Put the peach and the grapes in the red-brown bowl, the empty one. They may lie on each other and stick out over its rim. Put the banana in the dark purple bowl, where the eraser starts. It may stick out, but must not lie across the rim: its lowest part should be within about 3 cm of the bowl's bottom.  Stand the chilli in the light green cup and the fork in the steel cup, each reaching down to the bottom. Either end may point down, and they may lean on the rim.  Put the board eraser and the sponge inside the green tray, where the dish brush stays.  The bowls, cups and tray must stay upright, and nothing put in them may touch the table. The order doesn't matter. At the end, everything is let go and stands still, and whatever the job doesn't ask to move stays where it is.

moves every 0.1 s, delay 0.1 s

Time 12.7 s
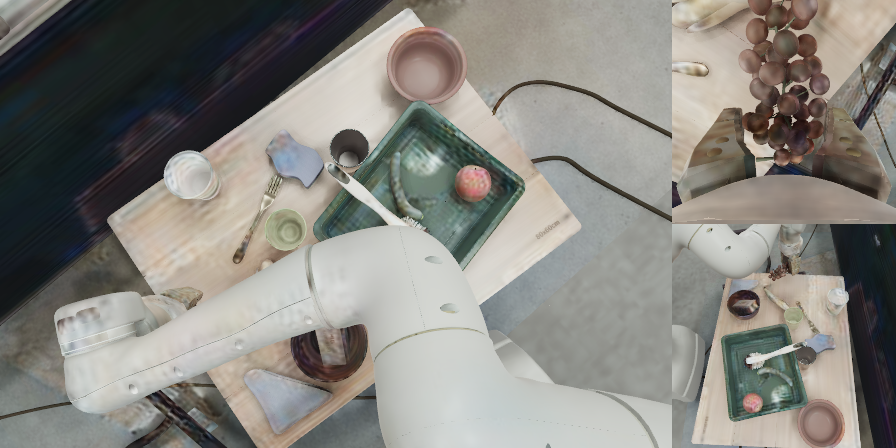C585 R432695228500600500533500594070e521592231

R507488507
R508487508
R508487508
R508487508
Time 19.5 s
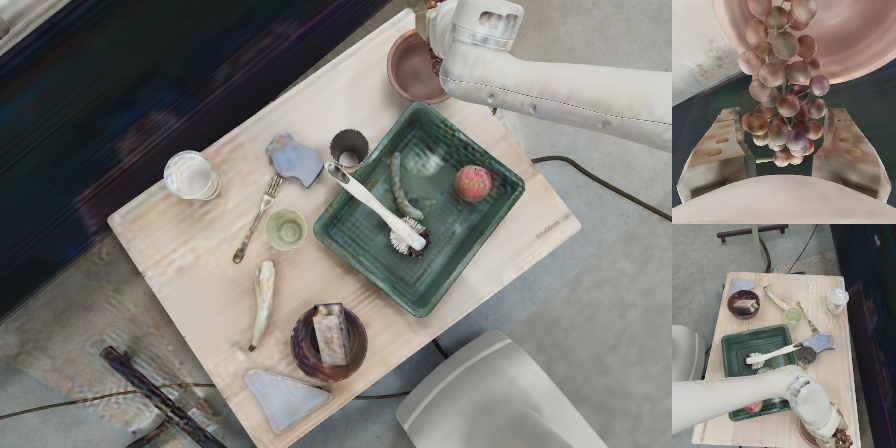C585 R549693365501578562600493507070e596588258

R501513500502503501490
R501513499
R501514500
R501515500
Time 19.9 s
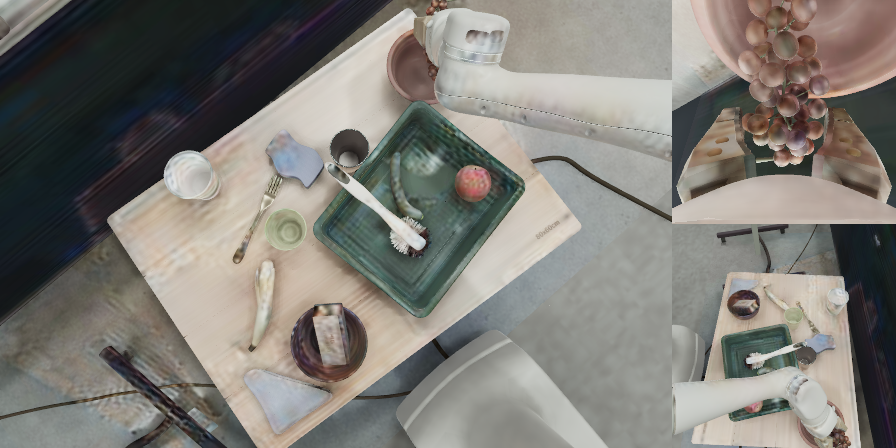C585 R549697365502577564600494504070e595590259

R501513500
R500511501
R500506501500501500520
R500502501500501500520
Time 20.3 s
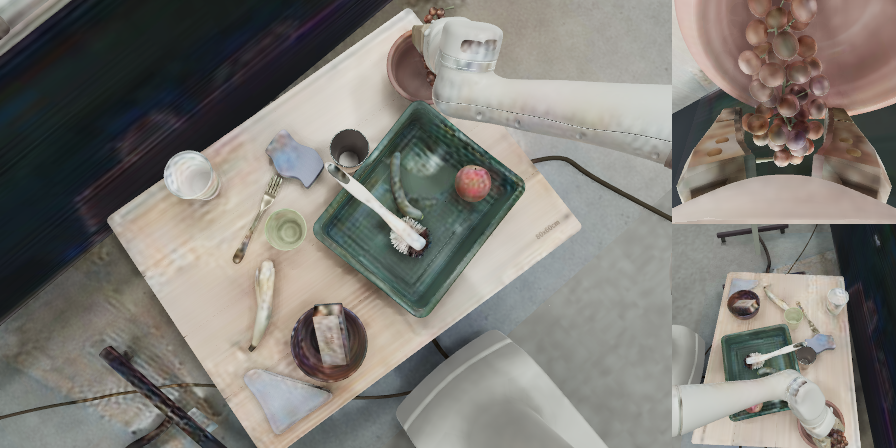C585 R550702365502577563600494504071e594593260

R501500501500500500517
hold
hold
R502499501
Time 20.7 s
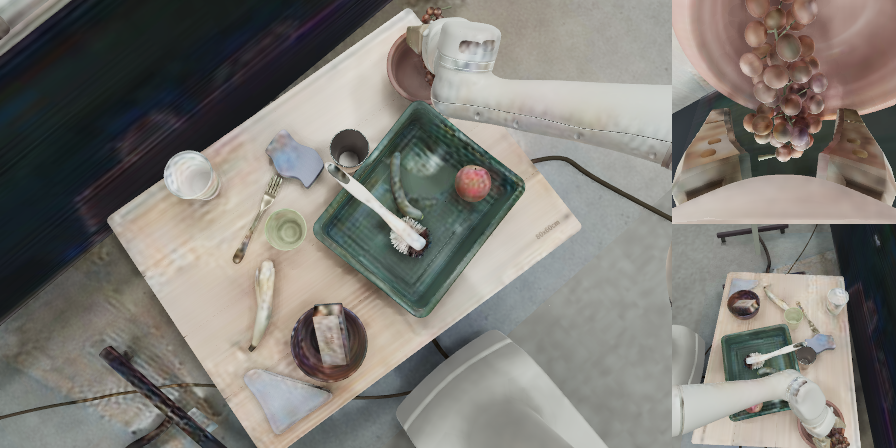C585 R549703365502577563600494504088e594593260

R502499501
R502494499
R501490497
R501486495499501500500
R500486494
R500485494499502501500
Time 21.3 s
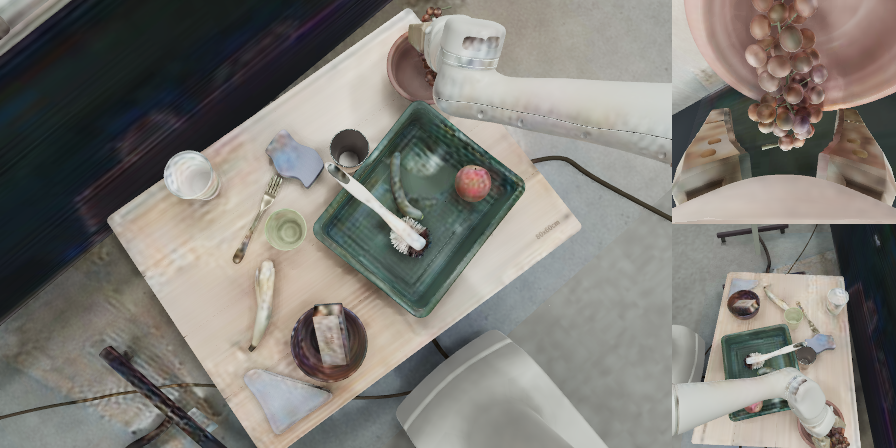C585 R550698364502578563600495503088e595590259

R500487494
R500486494498502501500
R501486493497503501500
R500485494497503502500
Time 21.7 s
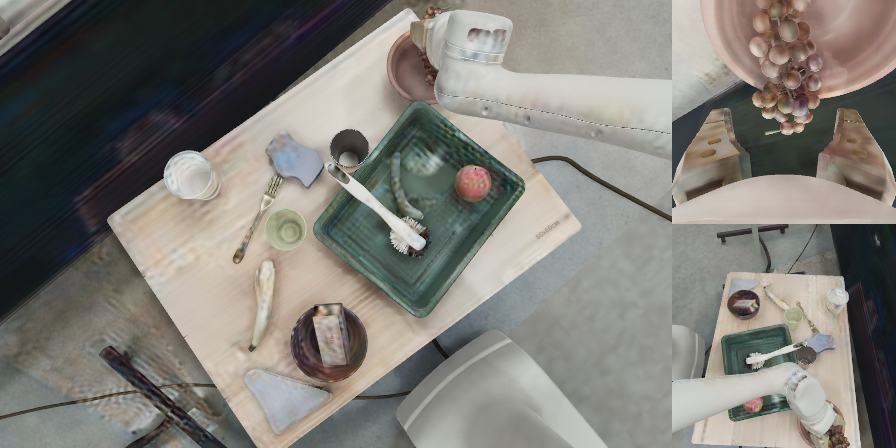C585 R550693361503580560600496500088e597586257

R500485494497503502500
R500484495497503502500
R500484495498503502500
R500484495498504502500
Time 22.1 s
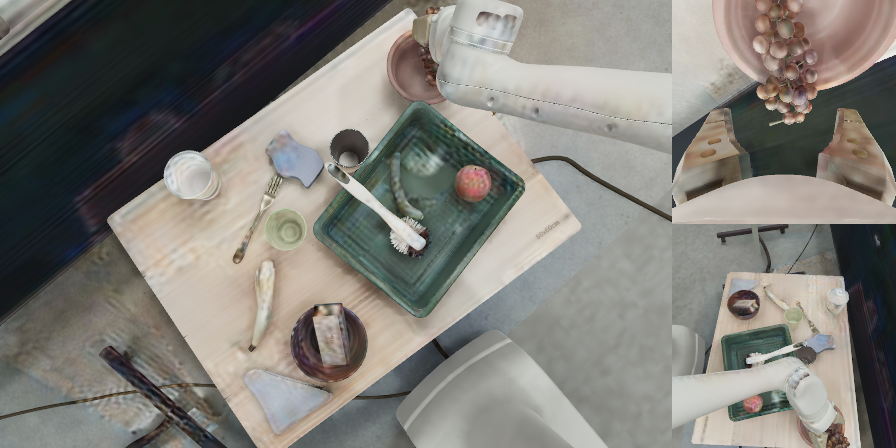C585 R550688359503582557600499496088e598583255

R500489495498503501500
R499489495498502501500
R500488493498502501500
R500485493498503502500
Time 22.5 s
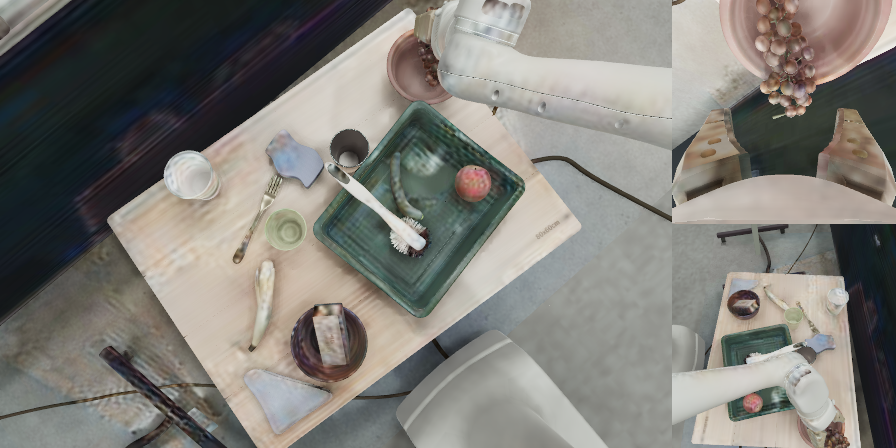C585 R550684356504584554600500492088e599581254

R501486491497503502500
R501487491497503501500
R501486492497503501500
R500486492498503502500
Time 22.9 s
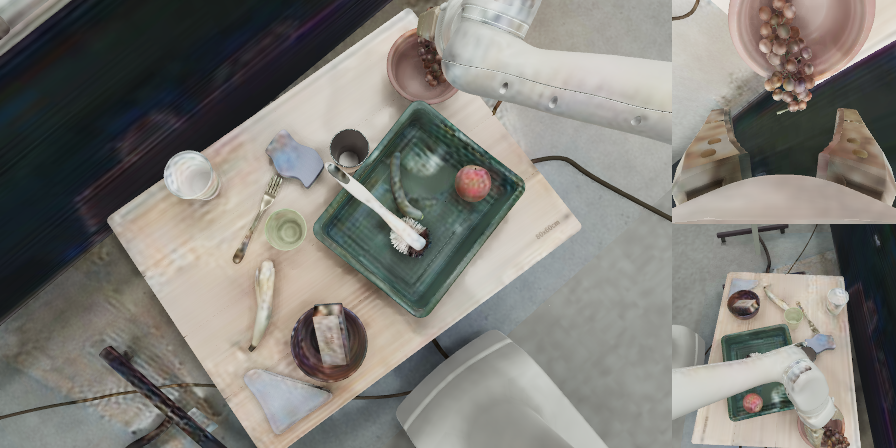C585 R550679353505586550599501488088e600578252

R500486493498502502500
R502488491497502501500
R502488490497503501500
R501487490498503502500
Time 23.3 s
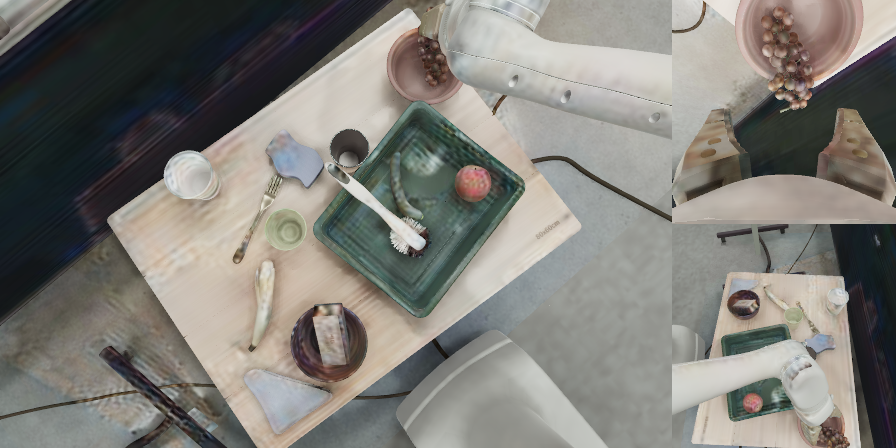C585 R551674349505588546599503484088e602575250

R501487490498503502500
R502489489497503501500
R502489489497503501500
R501488489497503501500
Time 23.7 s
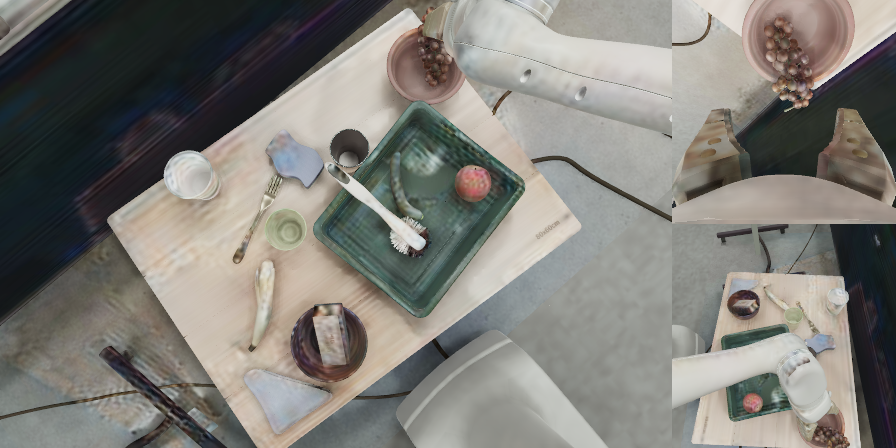C585 R551670345505590543598505480088e604572248

R502489490498503501500
R501494494
R501498497
hold
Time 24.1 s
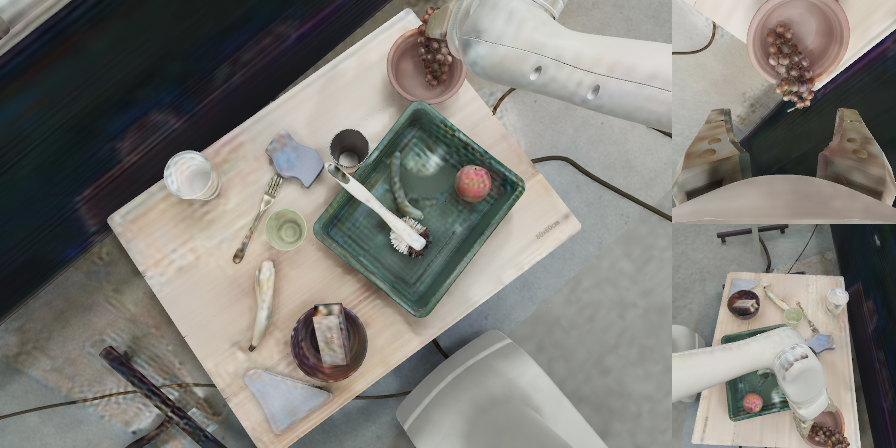C585 R551667343505591542597505477088e606570247

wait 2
R507515485495501501500e508503500
R523551450486503502500e527511501
R540582409477506503500e548520500
R545588382472507503500e561525496
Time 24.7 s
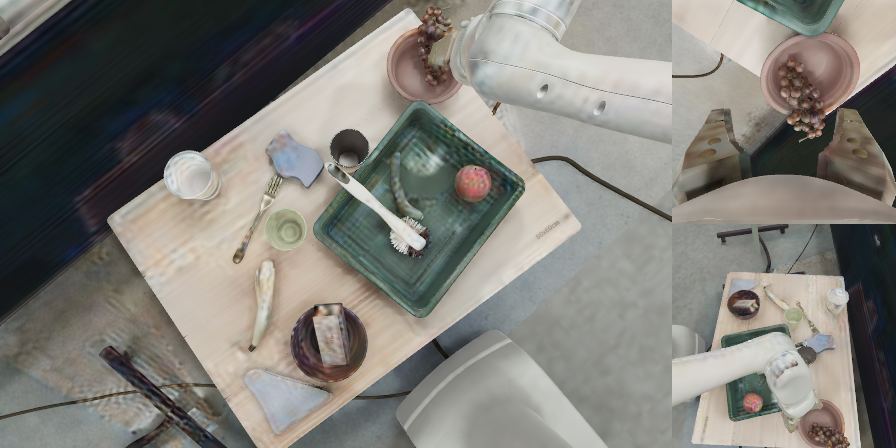C585 R556679329503596529596505474088e611572247

R538567384475506504500e559524492
R524538419483504504500e542516492
R512514466493502502500e520507495
R503503494
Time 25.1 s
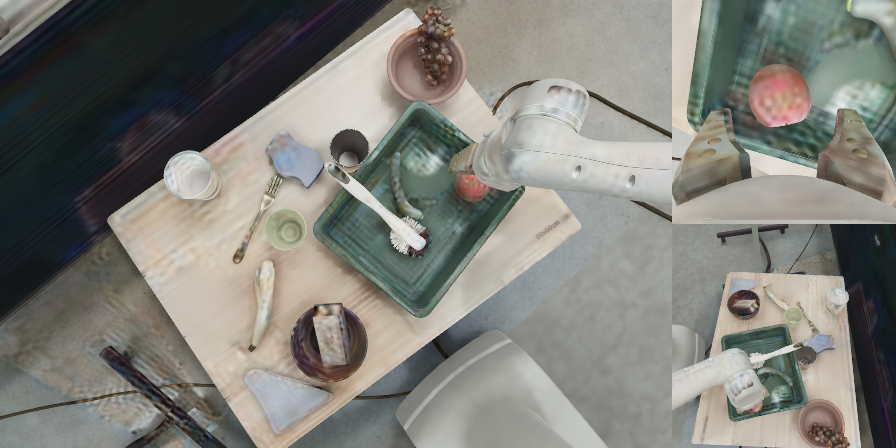C585 R568702291500600500594500467088e630580245

hold
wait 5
R500506500
R500512500
R500516499
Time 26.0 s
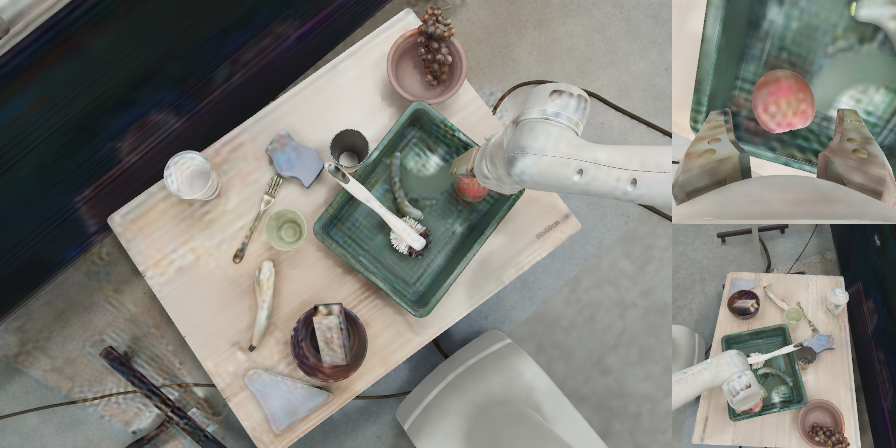C585 R568704291500600500594500467088e631581245

R499516499
R499512499
R499512499
R499514499
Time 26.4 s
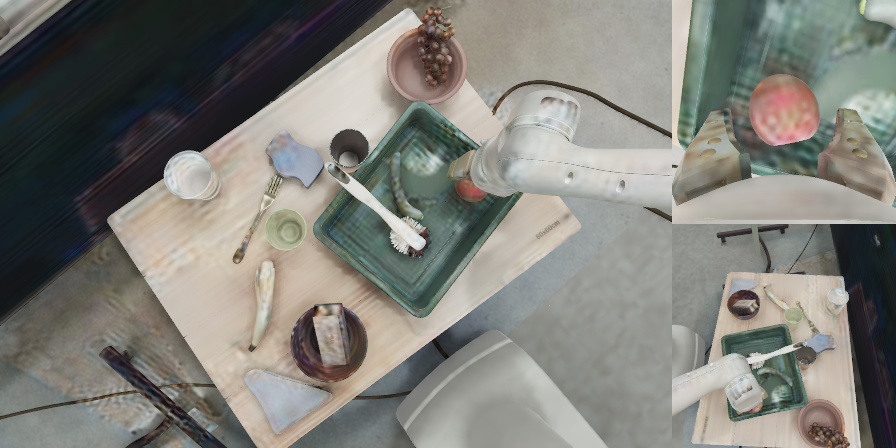C585 R568710291500600500594501466088e630584247

R499514499
R499512499
R499511500
R499507500500499500460
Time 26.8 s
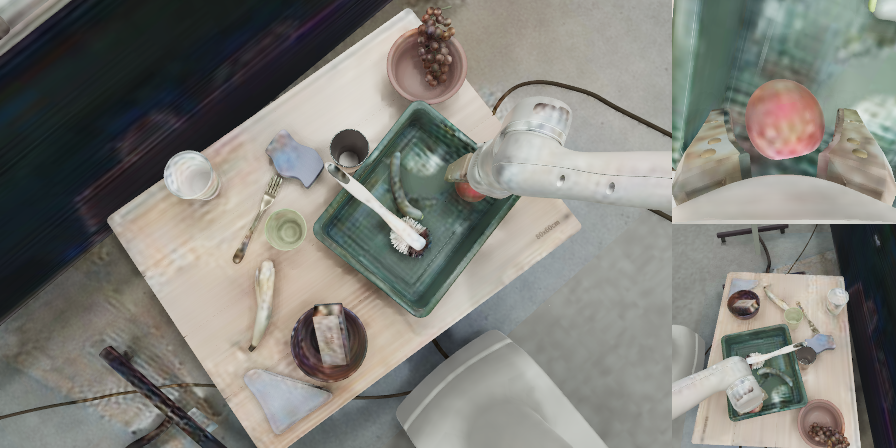C585 R568714290500600500594500466088e629586248

R499503500500499500460
R499500500500500500460
R499500500500500500460
R499500500500500500460
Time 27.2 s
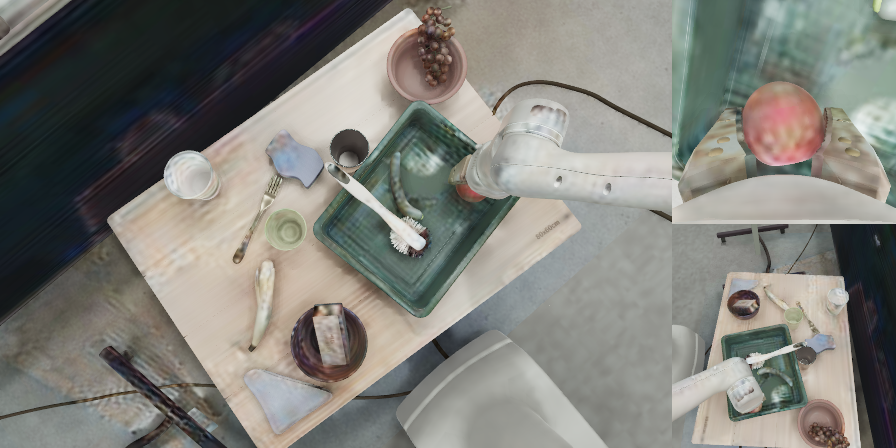C585 R568715290500600500594500467067e629587249

R499500500500499500460
R498496499
R497491498
R496486498
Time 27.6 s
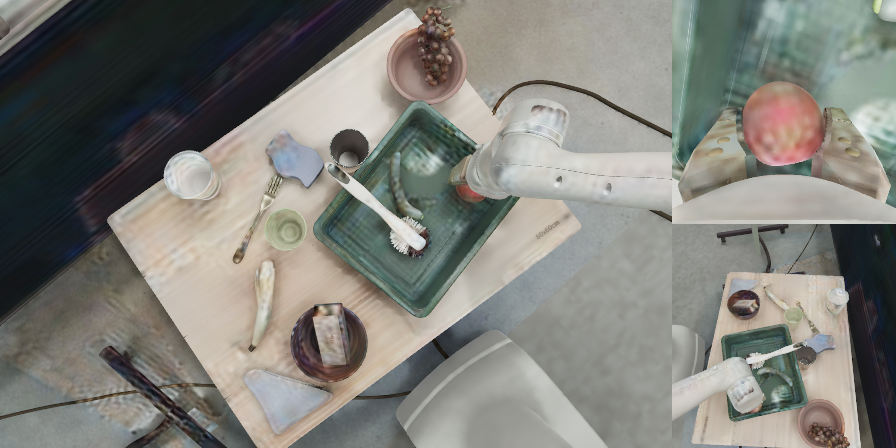C585 R568714290500600500594500467066e629586248

R496484498
R496484498
R497487499
R497487501
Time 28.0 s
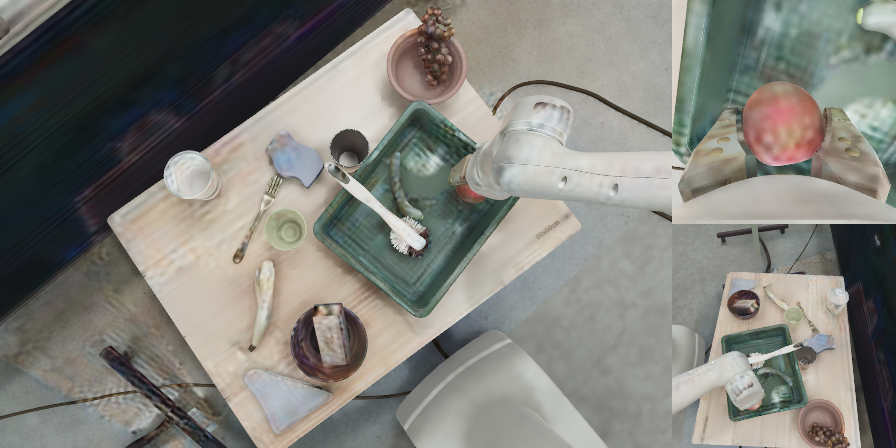C585 R566709289500600500595500468066e629583247

R497486502
R496484503
R495483503
R495483503
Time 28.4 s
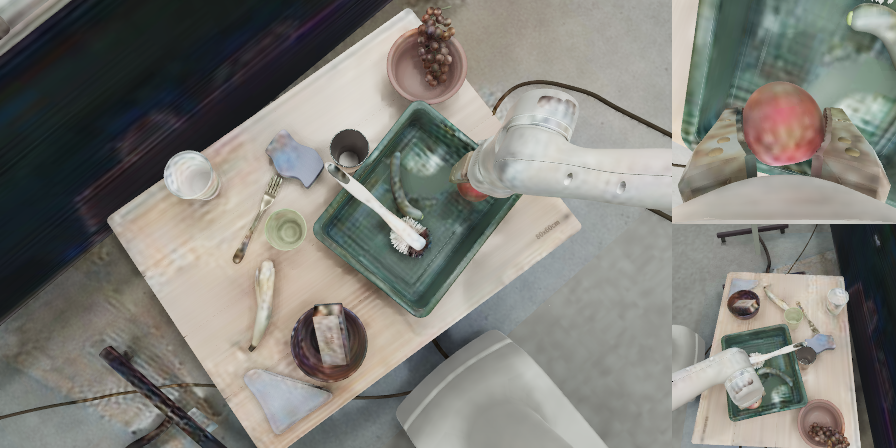C585 R566704289500600500594500467066e629581245

R494483503
R495486503
R495487506
R495486508
